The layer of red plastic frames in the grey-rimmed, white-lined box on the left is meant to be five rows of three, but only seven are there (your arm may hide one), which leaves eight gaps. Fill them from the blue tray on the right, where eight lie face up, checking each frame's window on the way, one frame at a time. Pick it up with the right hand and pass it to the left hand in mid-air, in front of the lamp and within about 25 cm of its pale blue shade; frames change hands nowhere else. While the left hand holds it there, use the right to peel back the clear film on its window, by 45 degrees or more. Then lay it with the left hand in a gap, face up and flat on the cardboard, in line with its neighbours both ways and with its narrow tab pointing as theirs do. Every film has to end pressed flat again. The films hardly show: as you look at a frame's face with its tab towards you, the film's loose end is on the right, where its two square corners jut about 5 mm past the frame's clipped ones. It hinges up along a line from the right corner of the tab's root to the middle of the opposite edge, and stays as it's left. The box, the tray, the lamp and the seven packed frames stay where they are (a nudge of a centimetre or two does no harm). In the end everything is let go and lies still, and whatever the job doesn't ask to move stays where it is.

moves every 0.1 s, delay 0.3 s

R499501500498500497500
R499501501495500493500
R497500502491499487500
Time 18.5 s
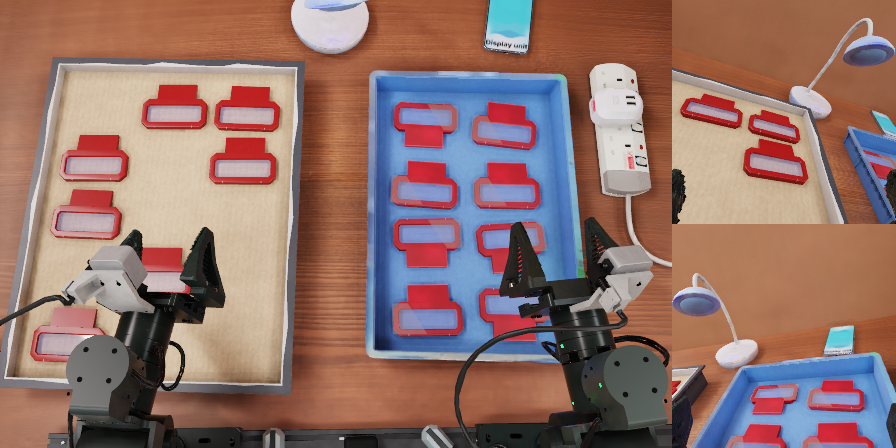C572 R559667308487499599597523513092 L452674309514514598594466491091

R495492503491498482500
R494485504493497479476
R494487506493497477476
R492490508492497477488
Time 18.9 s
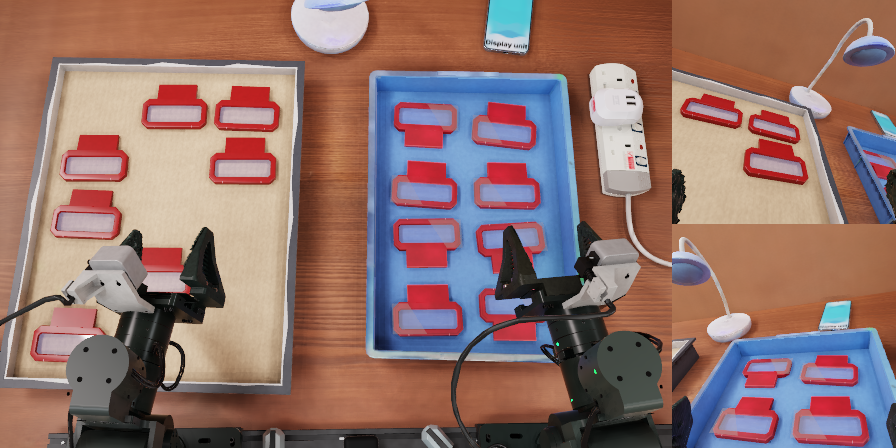C572 R558673309486513598598517512092 L452674309514514598594466491091

R491491511492497477500
R490492513492496477500
R490493515492495478500
R487494516492494478500
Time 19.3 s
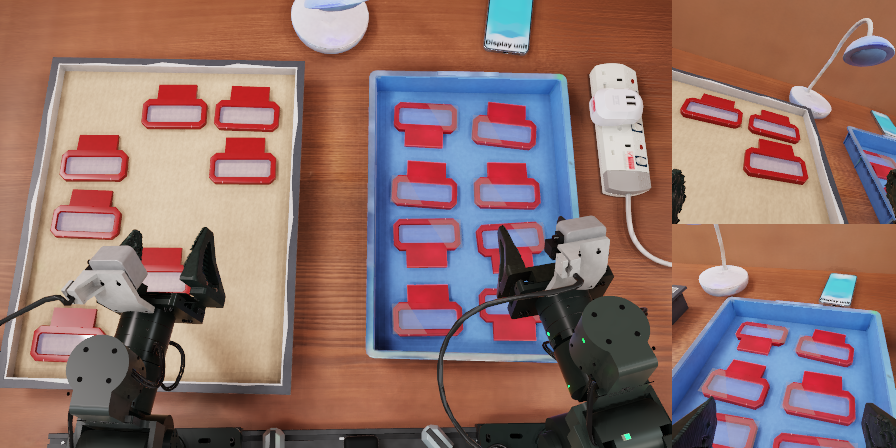C572 R554675311484531594598498518068 L452674309514514598594466491091

R484494518492493479500
R481495520491491480500
R479496523491491481500
R476497524492489482500
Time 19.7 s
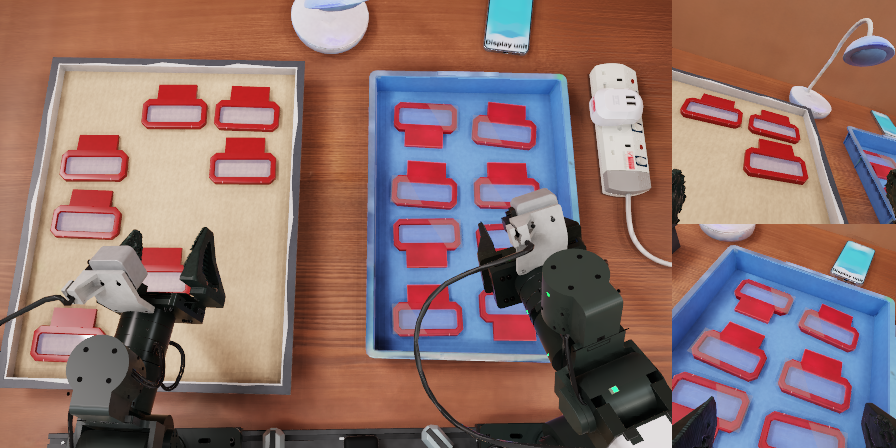C572 R548679314486550585594479528068 L452674309514514598594466491091

R474499524492488483500
R474499525492487484500
R473500526491486485500
R472500526490485486500
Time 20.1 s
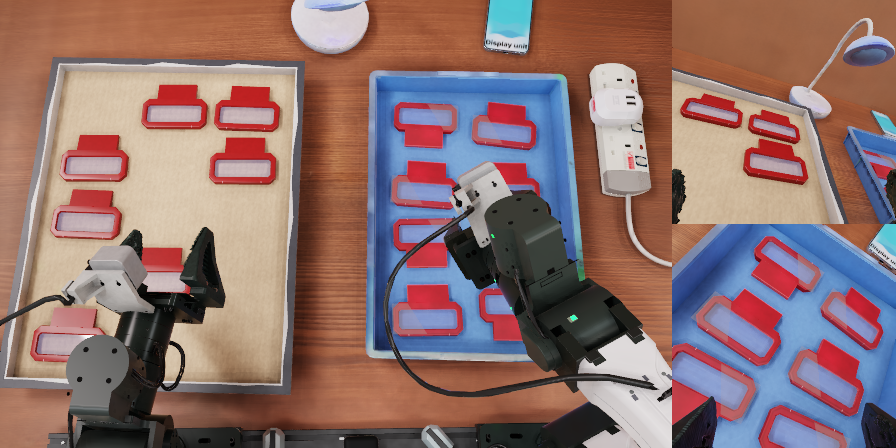C572 R541685320489568572584467543068 L452674309514514598594466491091

R469500525490484487500
R468501524490482489500
R469501523489481490500
R470501521488481491500
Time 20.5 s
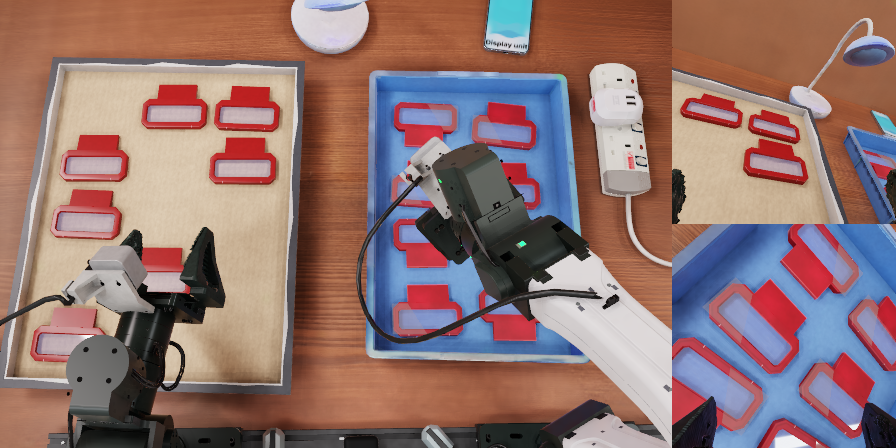C572 R534690326494581558571462560068 L452674309514514598594466491091

R470501520488480493500
R471500519488479494500
R473501517487478495500
R475500515487478496500
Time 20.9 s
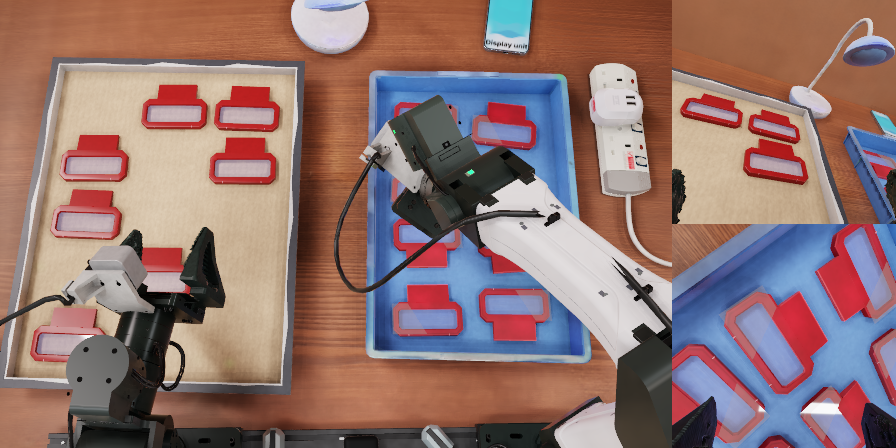C572 R527695331499591541554466577068 L452674309514514598594466491091

R477500514486478497500
R480499513486478498500
R481499513486478500500
R484503510487479501500
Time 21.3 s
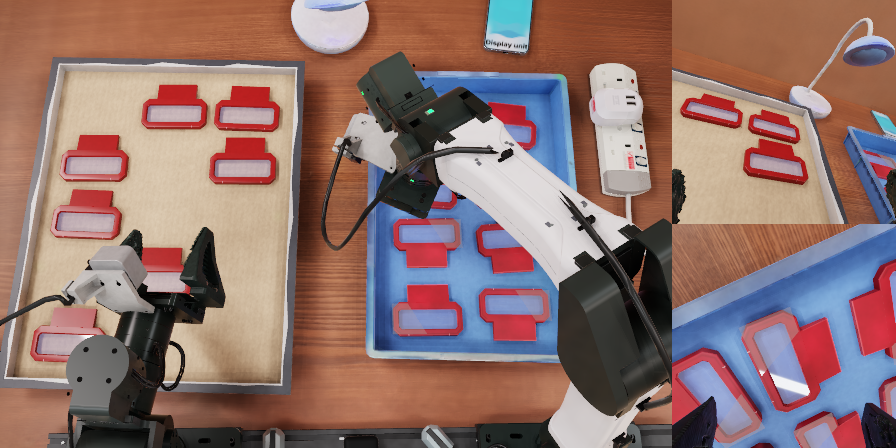C572 R521697334501597523536478591068 L452674309514514598594466491091

R487506510488481502500
R492510508492487503500
R494512508497492504500
R496510506499496503500
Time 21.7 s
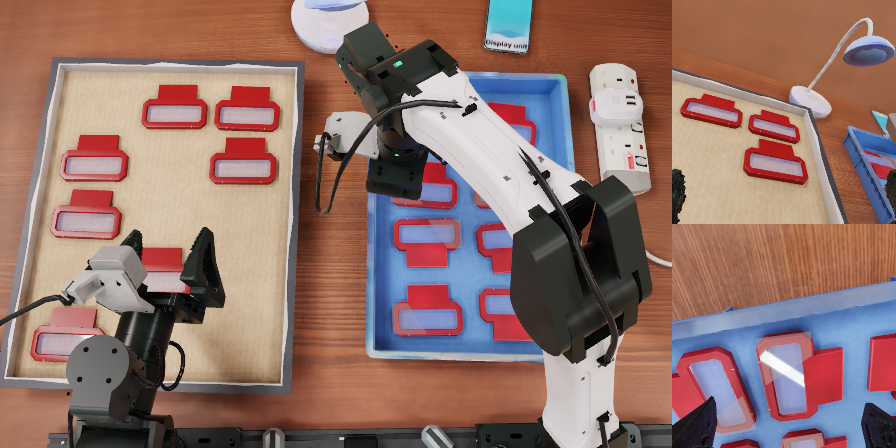C572 R516699336503600503513497599068 L452674309514514598594466491091

R497509504499497503500
R499512502499498502500
R500511501
R501512500
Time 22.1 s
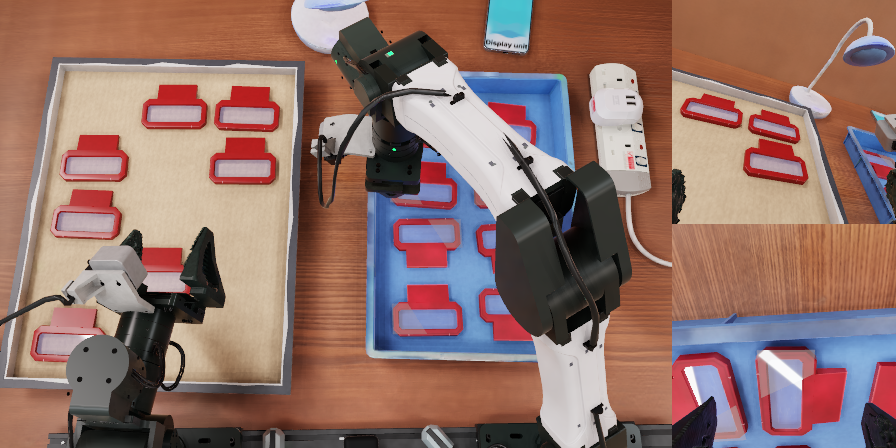C572 R515702337502600501508499600068 L452674309514514598594466491091

R500512501
R500512501
R501511500
R501508500
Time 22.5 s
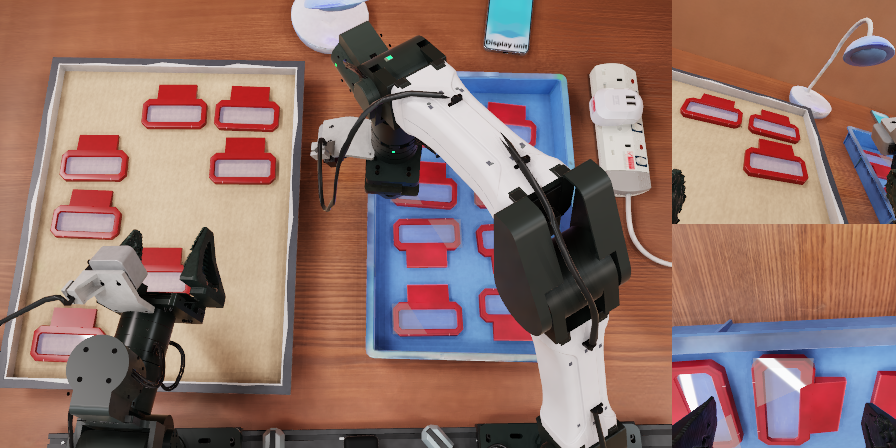C572 R515704337501600501506499600068 L452674309514514598594466491091

R501507500
R500506501
R501506501
R500505501
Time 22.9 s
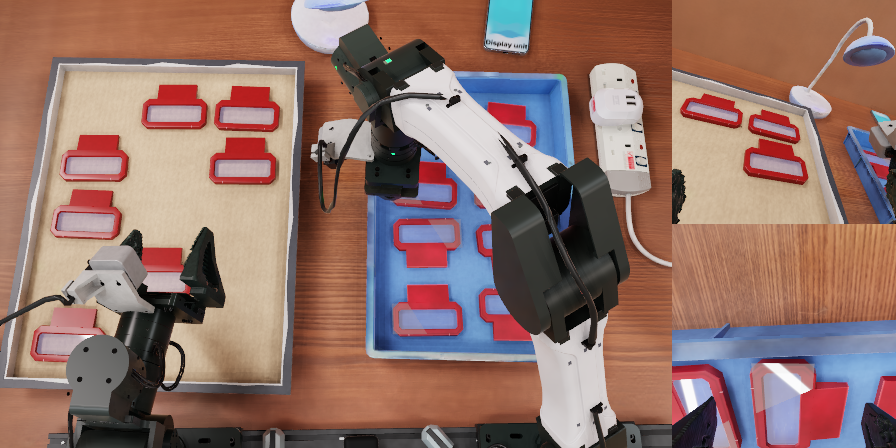C572 R515705337501600501506499600068 L452674309514514598594466491091

R500503501
hold
hold
hold
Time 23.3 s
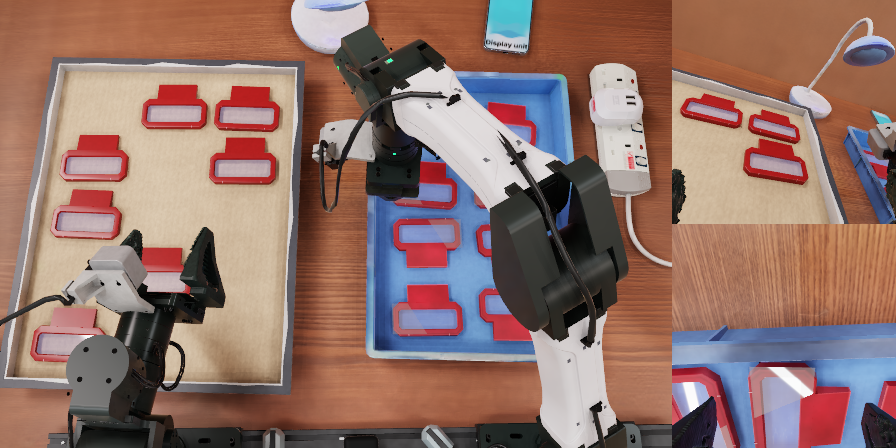C572 R515706337501600500506500600068 L452674309514514598594466491091

hold
R503504498
R506508496
R508513494
R507512496
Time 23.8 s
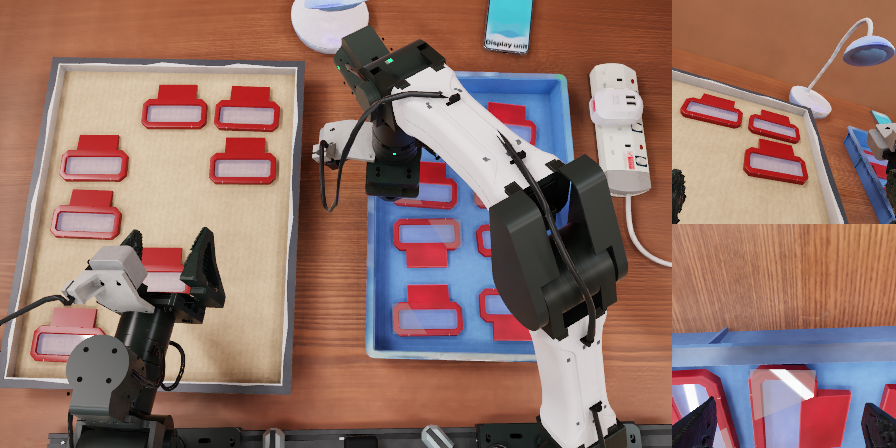C572 R515707337500600500506500600068 L452674309514514598594466491091

R505509497
R503507498
R502504498
R501503499
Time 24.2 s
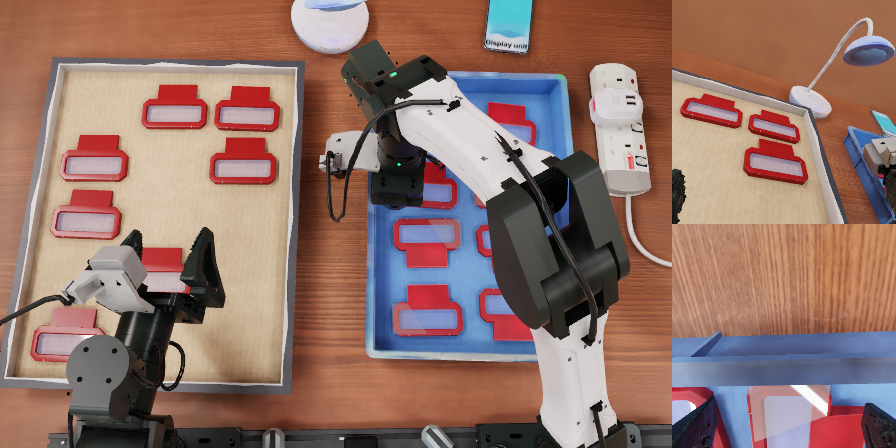C572 R517713336501600499506501600068 L452674309514514598594466491091

R501503499
R501503500
R501505500
R501504500
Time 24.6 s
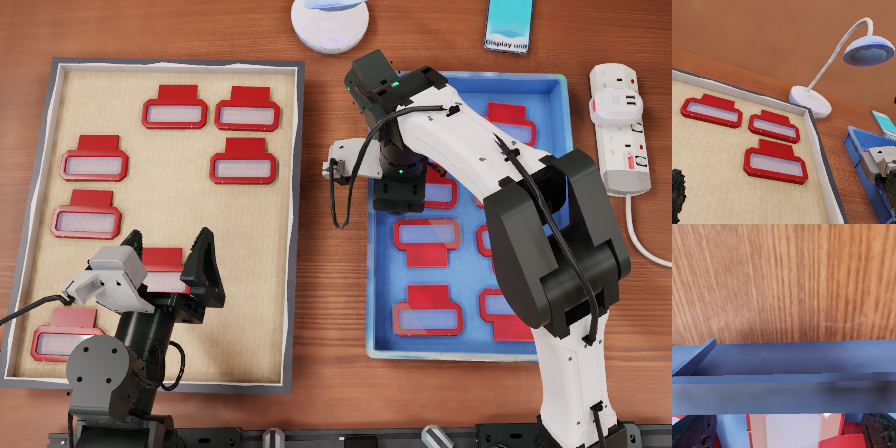C572 R518717335500600499506501600068 L452674309514514598594466491091

R501503499
R501502499
R501502498
R501502498
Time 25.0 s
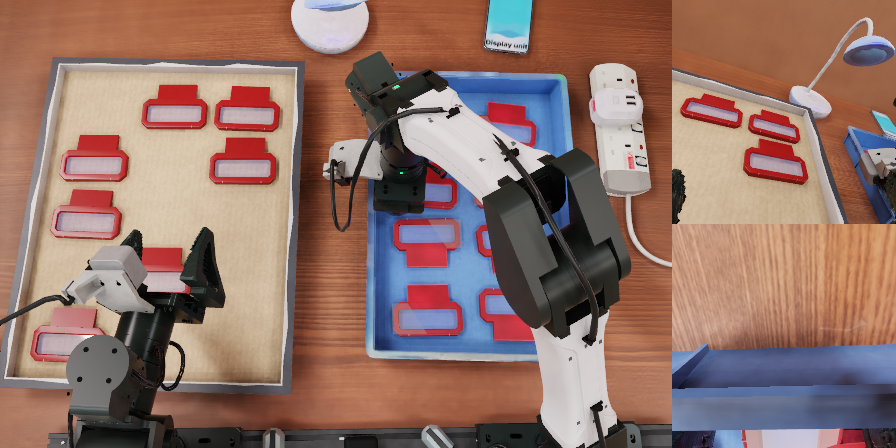C572 R518717335500600500506500600068 L452674309514514598594466491091

R501502498
R501502498
R501502498
R501502498
R501502498
R501502498
R501502498
R501502498
R501502498
R501502498499501500464
R501502498499501500464
R501502496498500499483
R501502496498500499487
R500502497499500499487
R500502498499501500487
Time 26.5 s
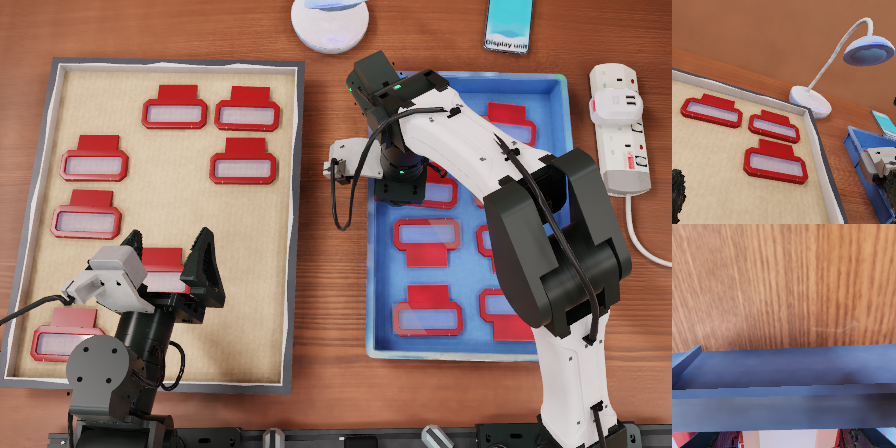C572 R518717336499600501506499600045 L452674309514514598594466491091

R497490503502500502490 L501500500499501502500
R494478509506500503490 L502500501499502503500
R493469510506501504490 L504500501498503506500
R493459511507501504490 L506498502498505509500
R491444512508507506490 L509494503498506511500
R489431517511513507490 L512489504500507512500
R488436520513512508490 L510482503503506509500
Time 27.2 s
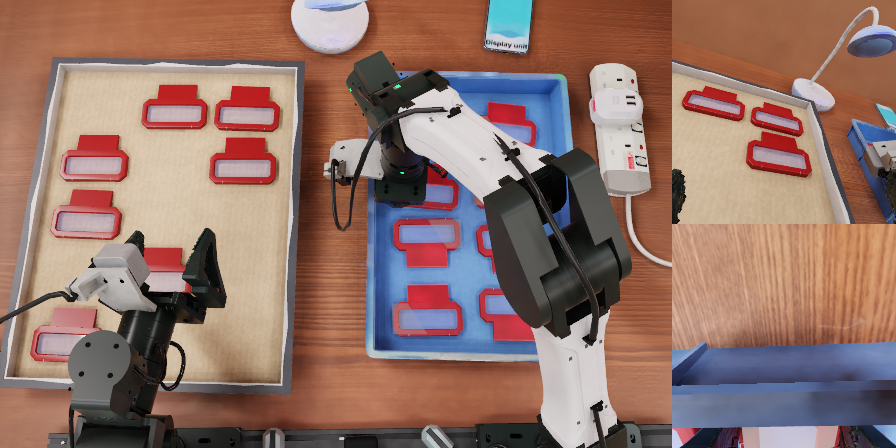C572 R519717335500600499506501600045 L452677309515518597594468492091

R488443519513517509490 L509481505504504510500
R490452514510522509490 L511481506503504510500
R490458511509526509490 L514483509502504512500
R489460513510529509490 L513482511502503512500
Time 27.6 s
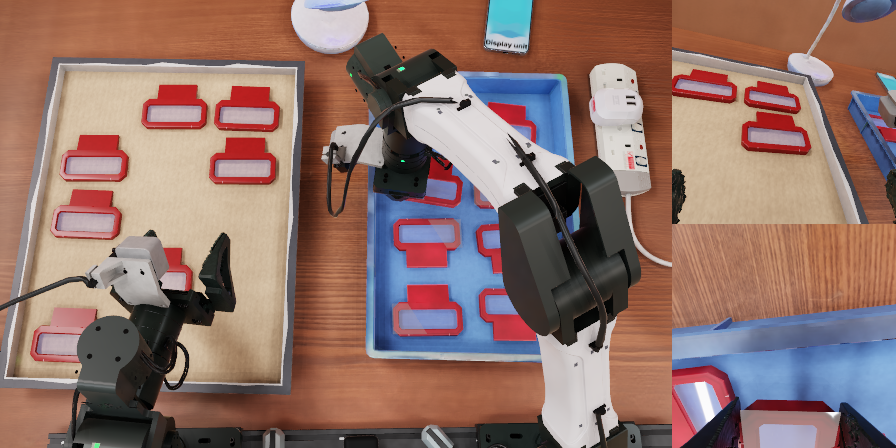C572 R518707336498600500517500599045 L457680310521525594596476485091

R489460512510530510490 L514483512502502512500
R489462511509530510490 L515483513502502512500
R488463511509530510490 L518483515503502512500
R488464510508530510490 L519483517503501512500
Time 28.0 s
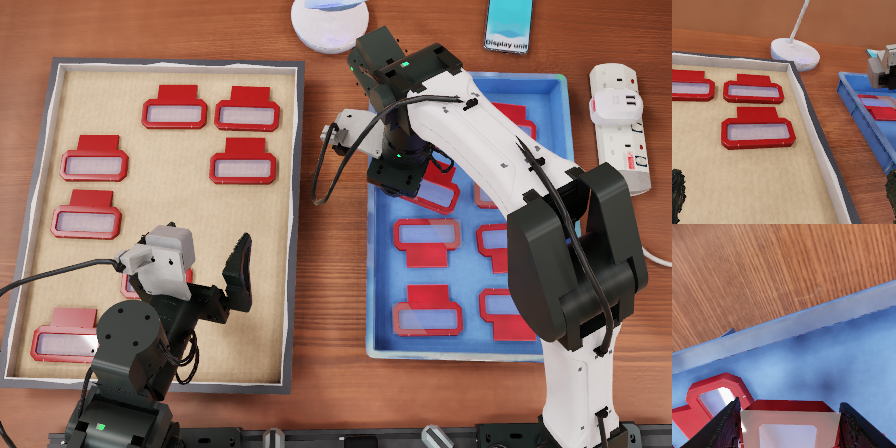C572 R517704336496600500538501593045 L463680311525531592596484479091

R487465510507530510490 L521484518503501512500
R485464510507530510490 L521484518502501512500
R484463512507530510490 L522483519503501511500
R483461514507530511490 L523482519503501510500
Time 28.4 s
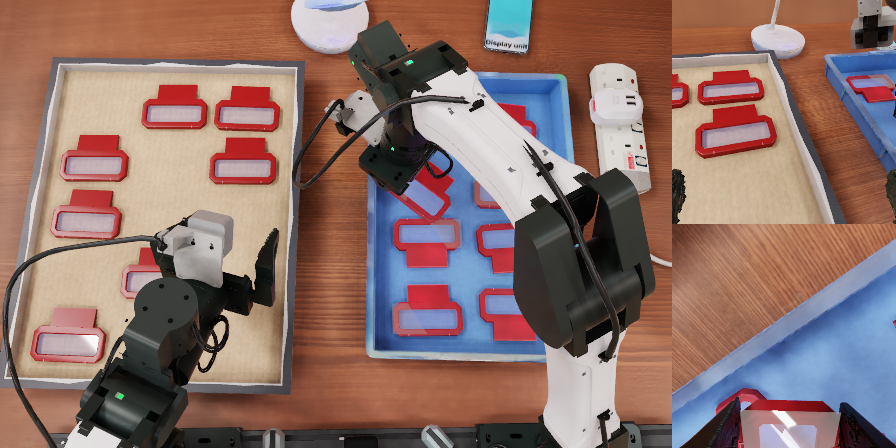C572 R516701337493600503563502578045 L472681313528538588596495472091

R481458517508530511490 L524482520503501510500
R480457517508530511490 L524483520503502510500
R480458517507530511490 L523484519503502510500
R480460515506529511490 L522485517502503510500
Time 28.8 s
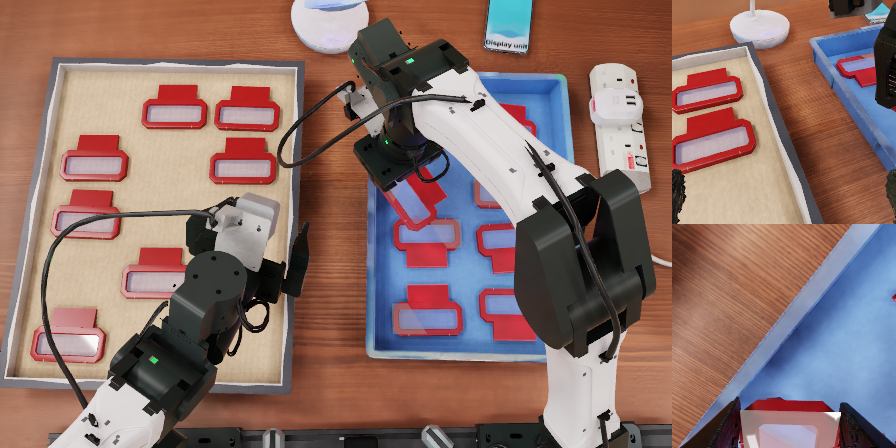C572 R515700337491599503583506556045 L480683317528545585594505467091

R480462514505529511490 L520486516502503510500
R481465514504529511490 L519486516502503510500
R482467514503528511490 L518487515501503510500
R483468514502528510490 L517486514501504510500
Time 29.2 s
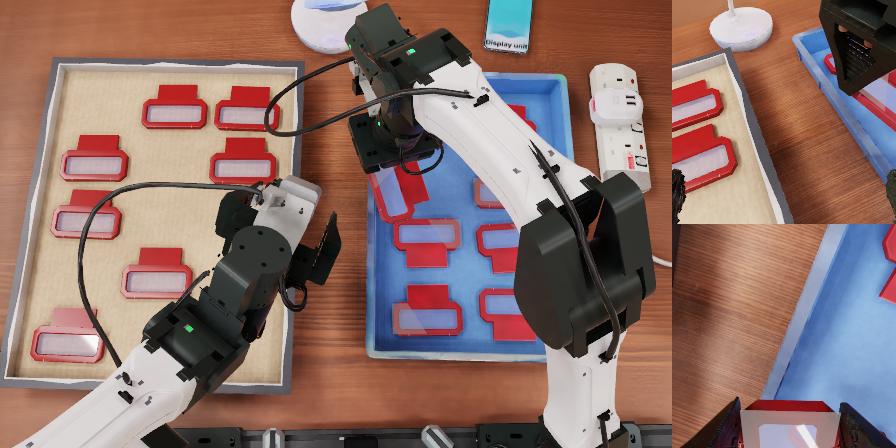C572 R512696341486599508595511529045 L489683321527550582591515461091

R484471513501528510490 L515486513501504510500
R485475514501529510490 L514486512502504510500
R487479512500529510490 L512486511502505510500
R487480513500529510490 L509487511501505510500
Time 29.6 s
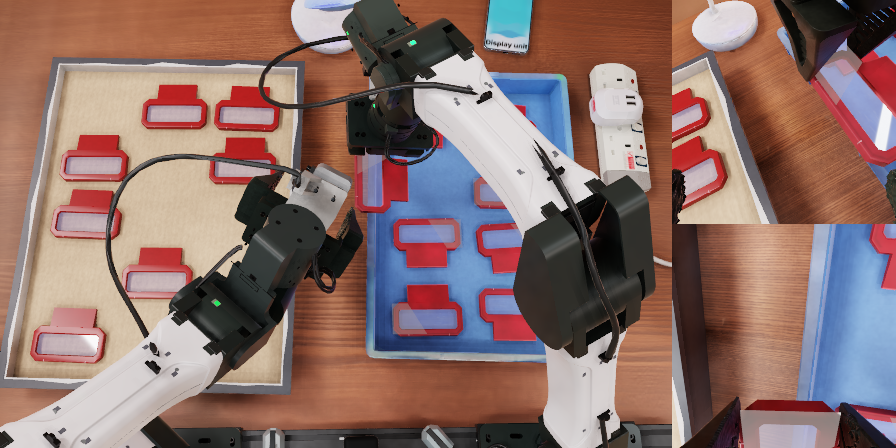C572 R509692343482598510598518502045 L494684323525557578587523456091

R488479513500528510490 L507487510502504508500
R489479513499528510490 L507487510502503506500
R490480513500524509490 L506489511503502504500
R491480512502520508490 L506490512503501502500
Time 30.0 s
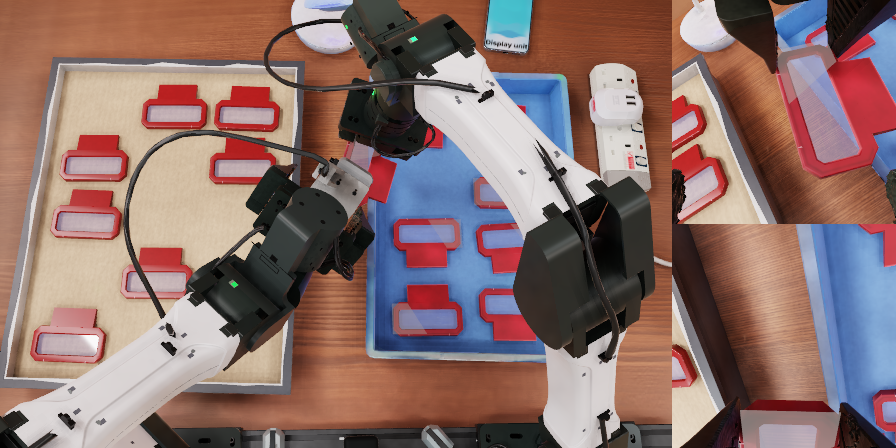C572 R508690344479597511594523474045 L497684324523562575581530450091

R492481512504513506490 L506492513504501501500
R494482510505508505490 L506490514504500499500
R495482509505504504490 L505489512504500499500
R496483508505502503490 L505488510504500499500
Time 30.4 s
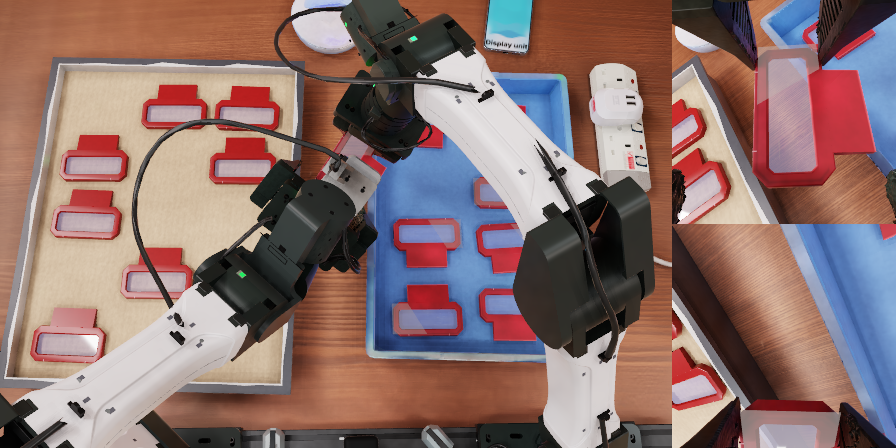C572 R507690345477597511584526453045 L497685325521564574579534448091

R497483507505502502490 L504487510504500499500
R497483507505501502490 L504487510503500499500
R498483507505501502490 L504487509503500499500
R498484507505501502490 L504487509503500499500
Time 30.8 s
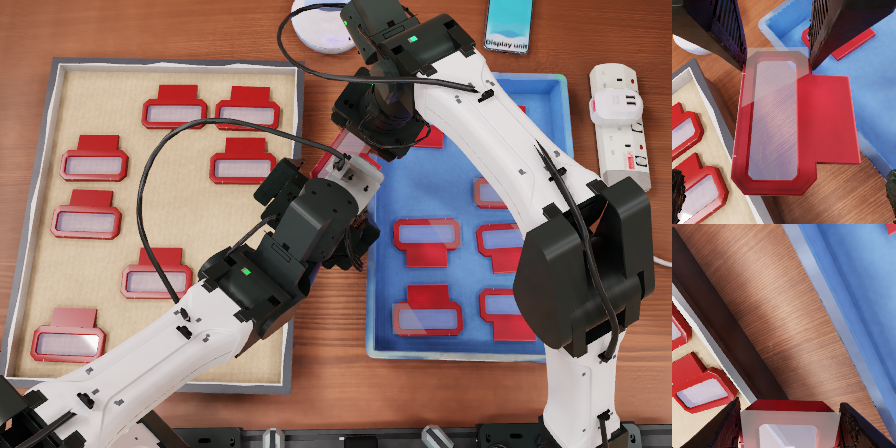C572 R506690345475596512582527449045 L498686326522564574578534448091

R499487505504500501490 L502490507
R499489504504500501490 L500495505
R500490502503500500490 L499498503
R500492500
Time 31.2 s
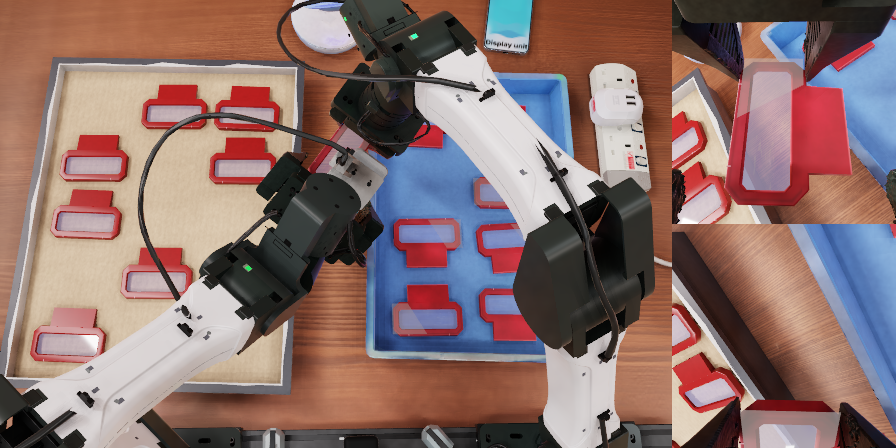C572 R505688346474596514581529449045 L499683327523562575578535448091

R500493500
R500496500
R501498499
hold
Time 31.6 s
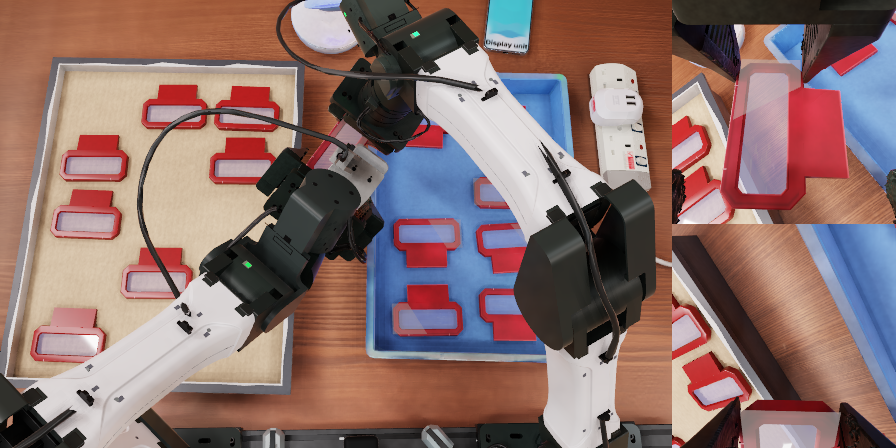C572 R505686347473595515580531449045 L499683328522562576578535448091

R501501499
hold
hold
hold
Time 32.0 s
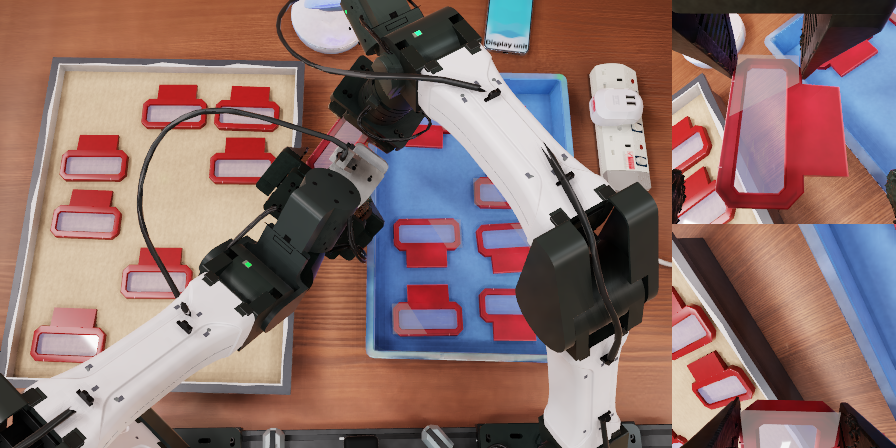C572 R505685347473595516580531449045 L499683328522562576578535449091

L501503504
L502506508
L503508509
L503505505
L503503504500502499500
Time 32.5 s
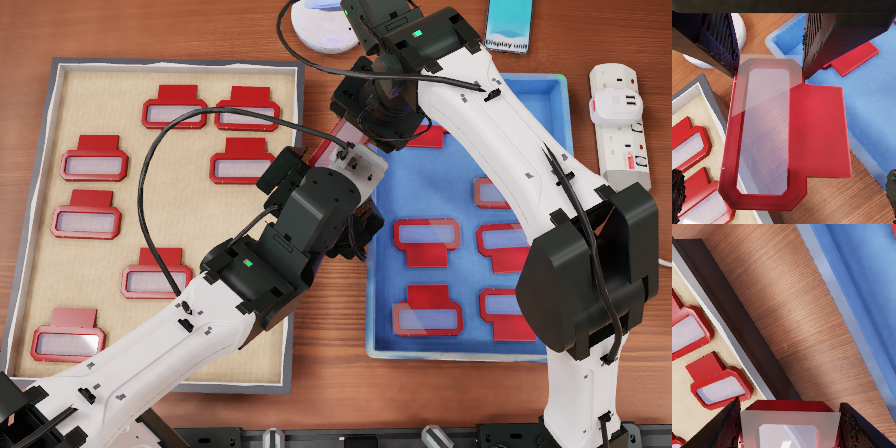C572 R505685347474595516580531449045 L499683329522562576579535449091

L504502505
L504505506
L505507505
L505506505
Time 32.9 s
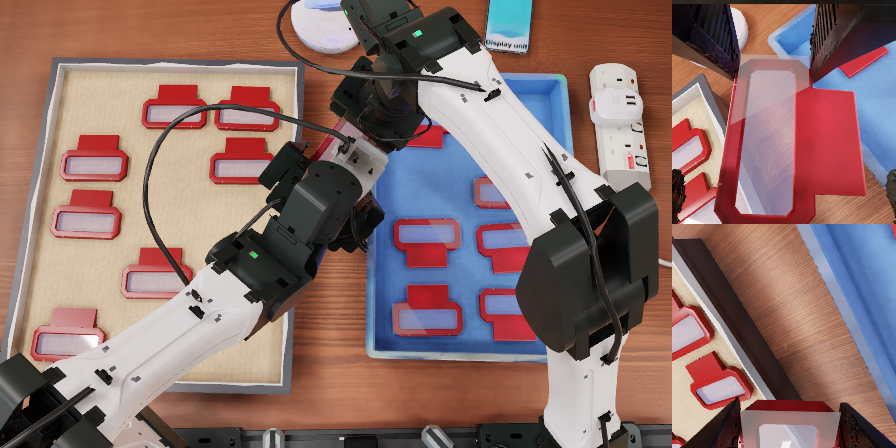C572 R505685347474595516580531449045 L499685331521561576579536450091

L505503503
L504500501
L503499499
L503499499
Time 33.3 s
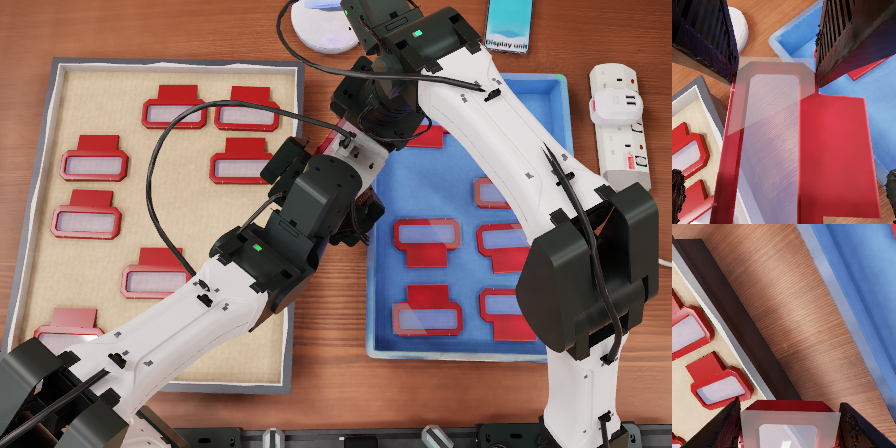C572 R505685347474595516580531449045 L500687334521561576579536450091

L503500499
L503499499
L502500499
hold
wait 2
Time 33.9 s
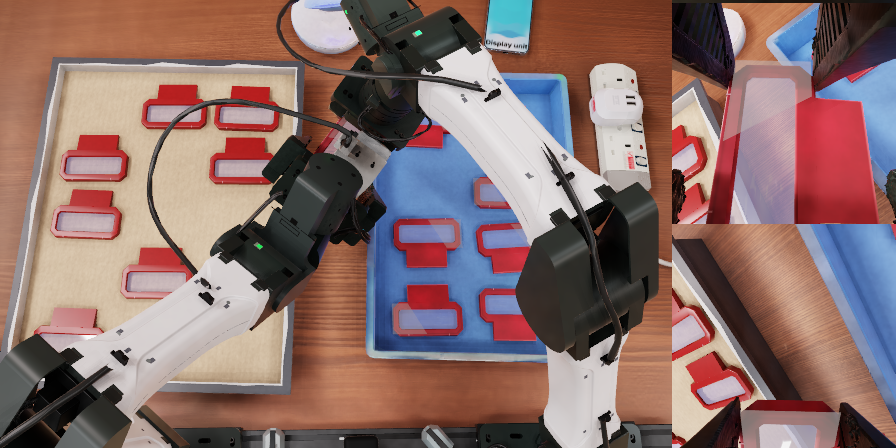C572 R505685347474595516580531449045 L500687334522561576578535449091

hold
hold
L499500500500500500464
L499500500500500500464
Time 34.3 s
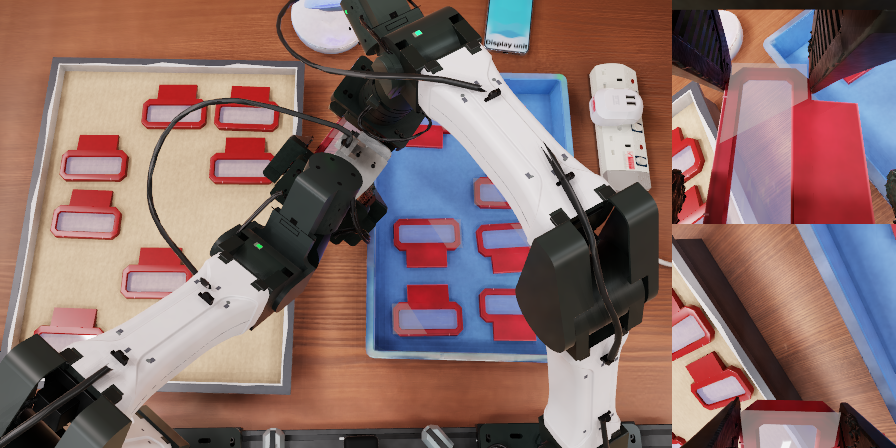C572 R505685347474595516580531449045 L501687334523561576578535448091

L499500500500500500484
L499500499500500500486
L499500499500500500486
L499500499500500500486
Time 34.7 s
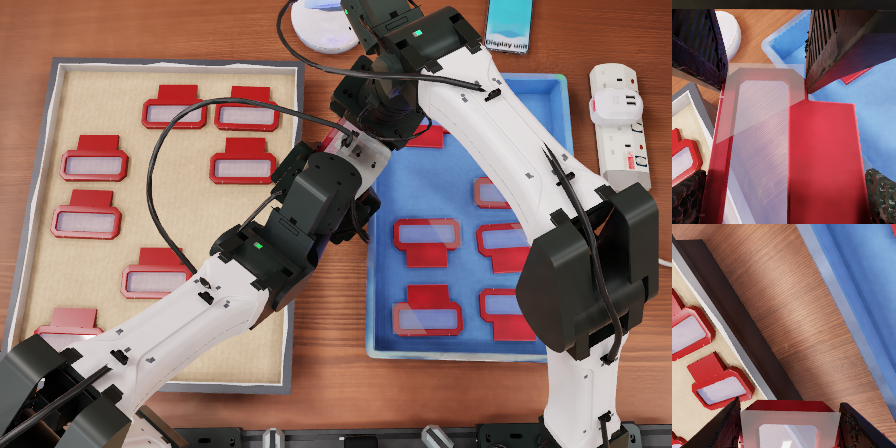C572 R505685347474595517580531449045 L501687334523561575578534448070

R501501501500500500520
R503500502500500500520
R508497509500500500513
R512494515
R515495520501499505500 L500500499496505497490
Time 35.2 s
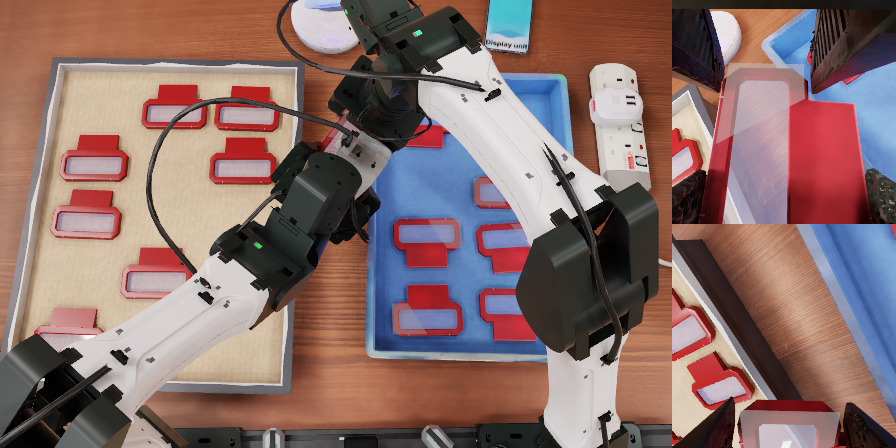C572 R505685347474595517580531449057 L501687334523561575578534448070

R516503519501499508500 L499500500493509494490
R512509507501498514500 L499500500489514490490
R508509494501497520500 L504496500487518487490
R509502478501497523500 L507492500486521485490
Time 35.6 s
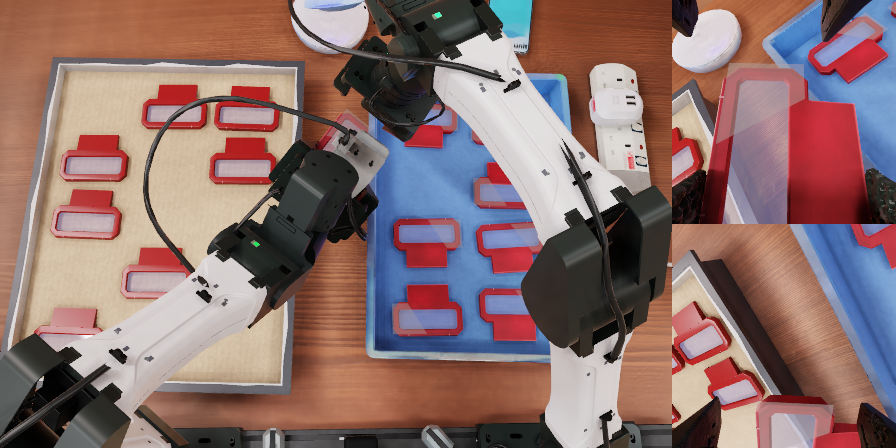C572 R510679353471593522578536449064 L499688334525564573578531446070

R510489473504497526500 L511487502487523483490
R510485469504496528500 L512489503487524483490
R509488468503496527500 L512495502486525484490
R504496474499496520500 L513497499490520488490
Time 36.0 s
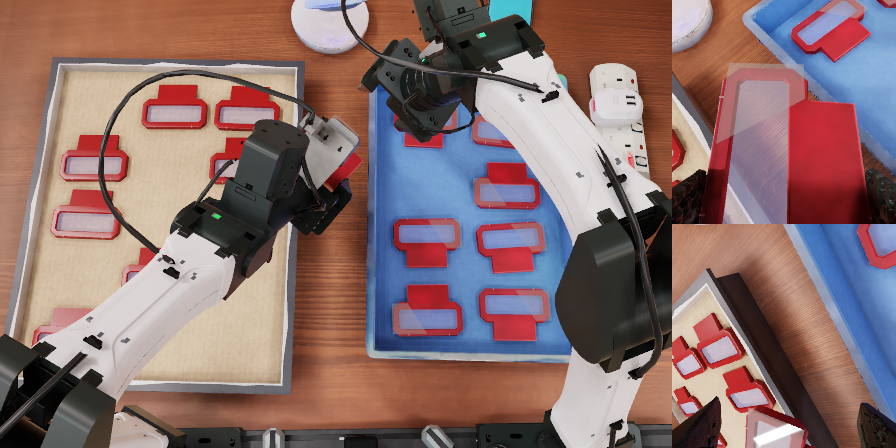C572 R513682353455585527570552451064 L495689335539570560574516434070

R499500474498496520500 L512495499491520487490
R496500476500497522500 L511494499490519487490
R498502477498497518500 L508495502492516488490
R496502478498497519500 L509495501492517487490
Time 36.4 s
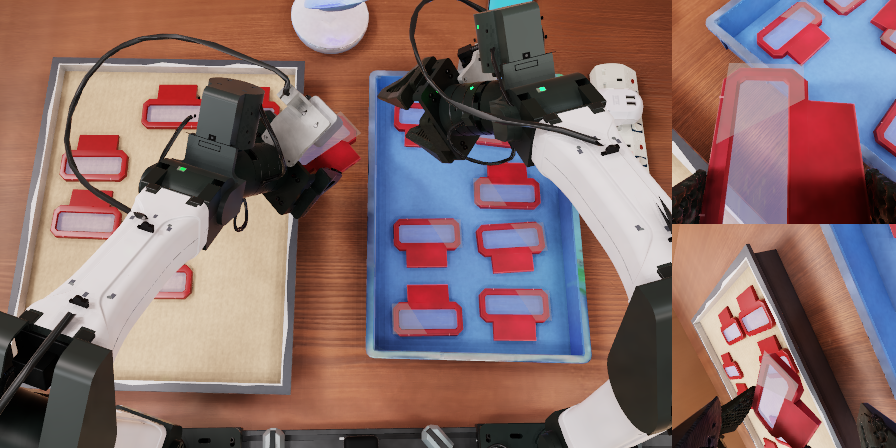C572 R517678347437570534556571458064 L495688335556572541562496422070

R494502482500497519500 L509495499491517487490
R496505481497498516500 L508495502493515488490
R498506482494498512500 L512495500496513490490
R499505486495498509500 L515494498498512491490
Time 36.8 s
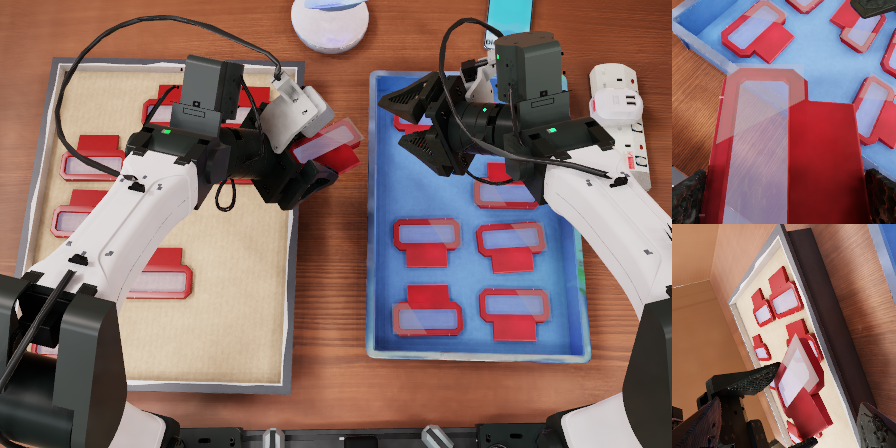C572 R515677344424554537542583464064 L495687335567570524550480416070

R501504489496498506500 L513495497498509493490
R502504491496499504500 L512497497499507495490
R502503492497499503500 L512498497499506496490
R502504492498499502500 L511499498499504497490
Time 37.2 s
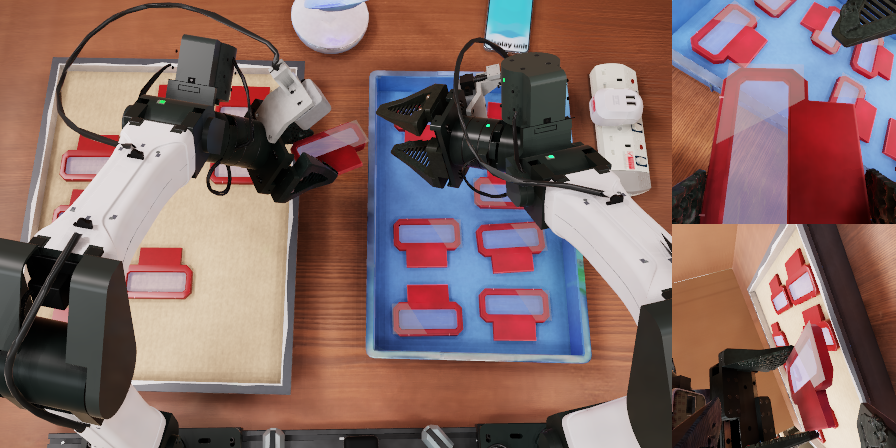C572 R514677342419546537533587464064 L496687335574566513539472412070

R502504493498499502500 L509500499498503497490
R501503495 L509500499498503497490
R501501497 L509500499498503497490
R500501498 L509501499498503497490
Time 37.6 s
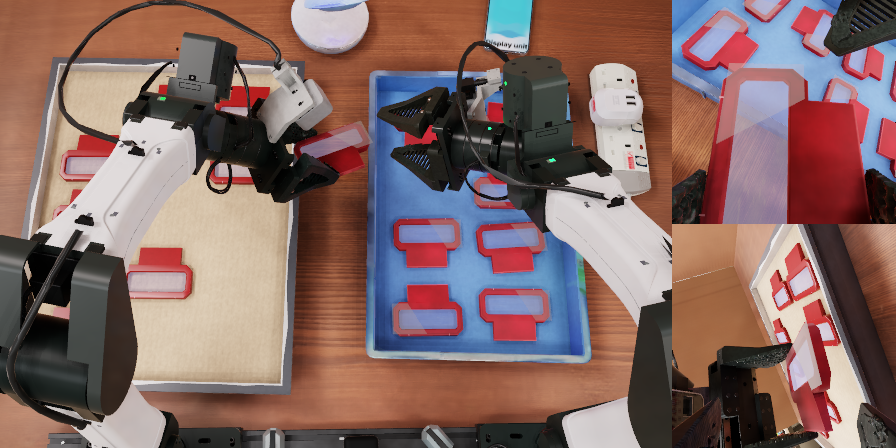C572 R514678340418545536531587462064 L497686334576565511537472411070

L509501499498503497490
L507500499498503498490
L505499499
L502499500
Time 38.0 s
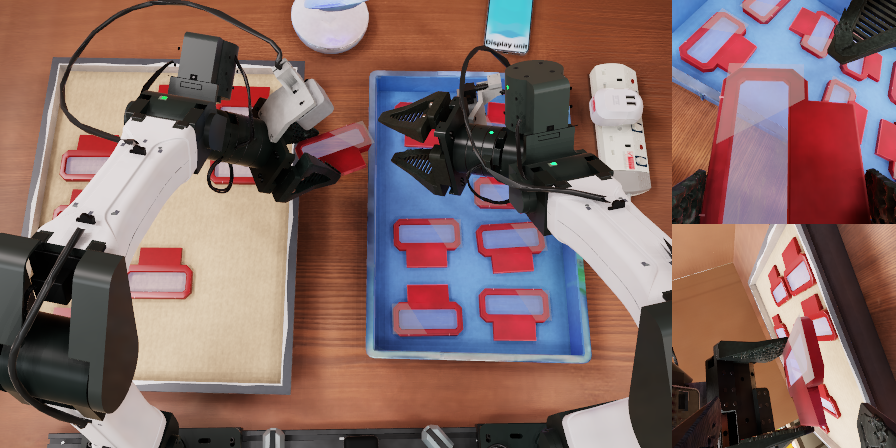C572 R514678339417544535530587461064 L497686334576564510536471411070

hold
hold
hold
hold
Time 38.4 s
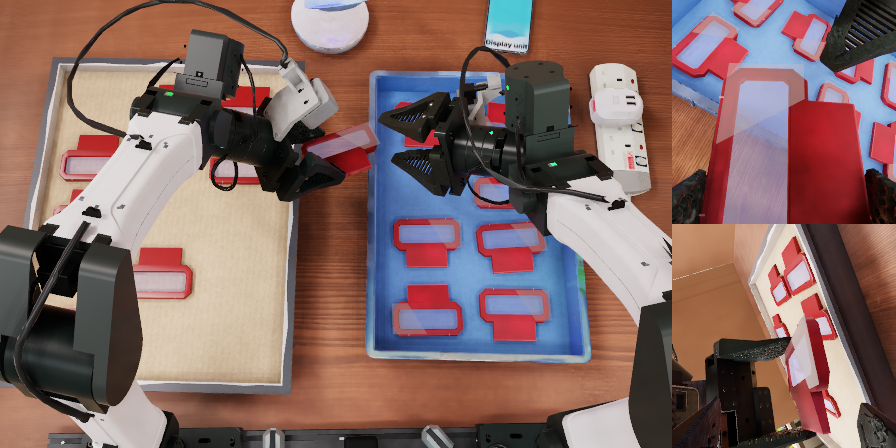C572 R514678339417544534530587461064 L499686334577563508533470411070

hold
R501500501500500500506 L503500498
R502500501500500500506 L507500496500502500490
R502500501 L508500495
L505500497
R501500501 L505500497500501500490
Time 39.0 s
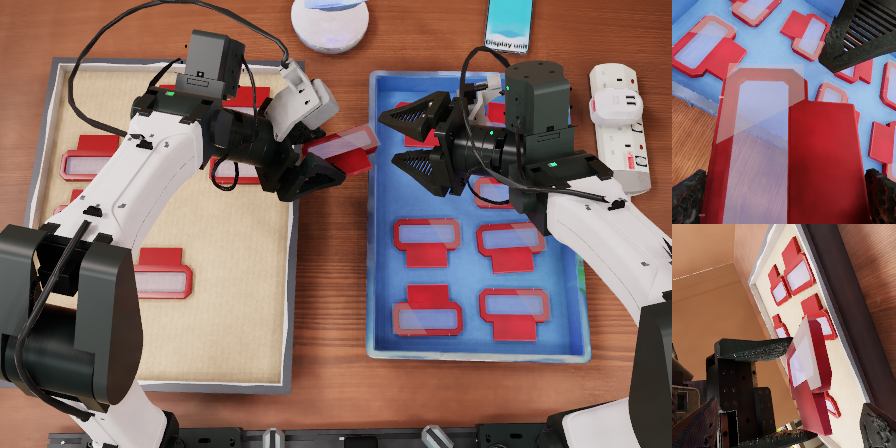C572 R514678339417544535530587461067 L499686334578563507532470410070

L506500497
R502500501 L507500496500502500490
L506500496
L503500498
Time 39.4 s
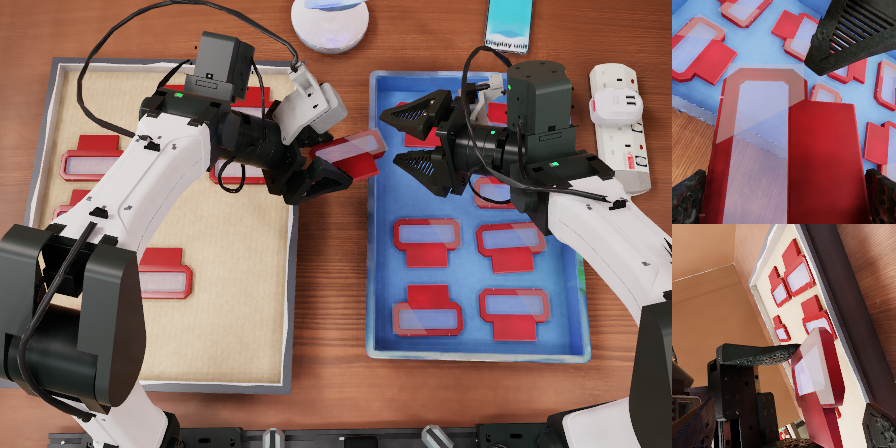C572 R515678340417544535530587461069 L502686332578563505530470410070

hold
hold
hold
R500499502
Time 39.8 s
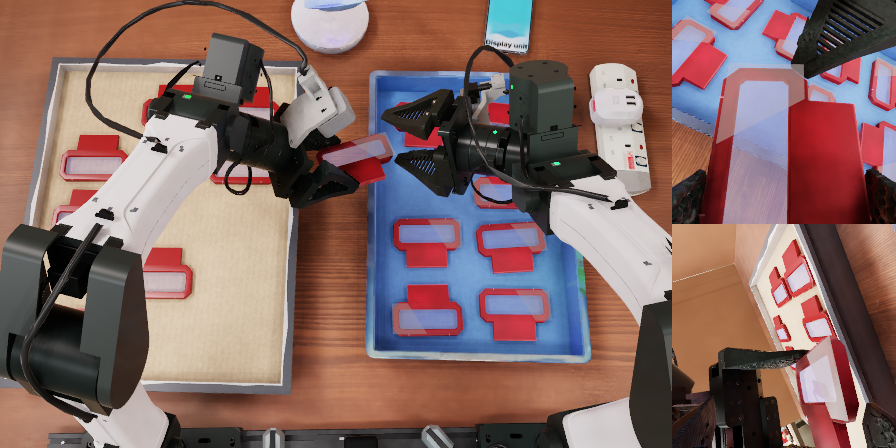C572 R515678340417544535530587461069 L503686331578563503528470409070

R500499502
R500499502
R500499502
R499499502
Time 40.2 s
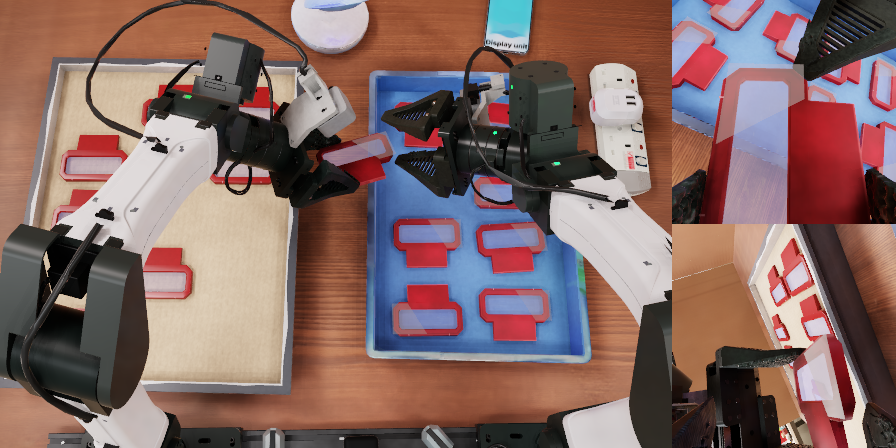C572 R515678339417544534530587461069 L503686331578563504528470409070

R499499502
R499499502
hold
hold
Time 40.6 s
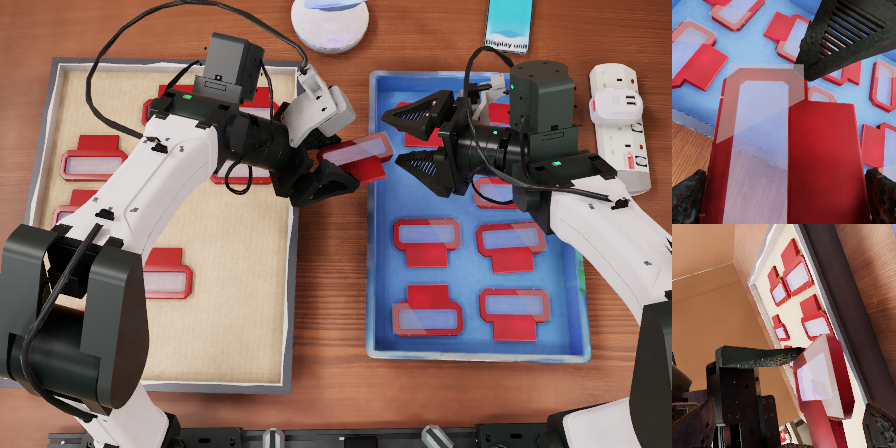C572 R515678339417544534530587462069 L504686331578562504529470409070

hold
hold
R500502500500501500465
R500502500500501500465
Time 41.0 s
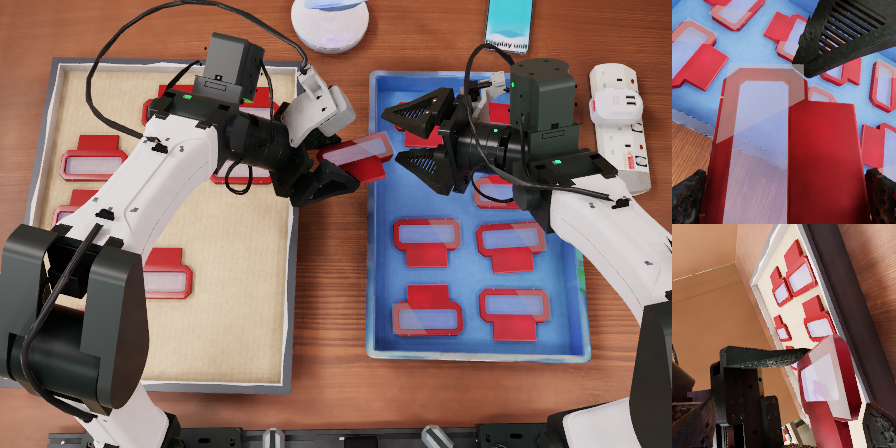C572 R515678340417544535530587462069 L504686331578562504529470409070

R499501500500500500483
L500501498
R499501498
R499501498
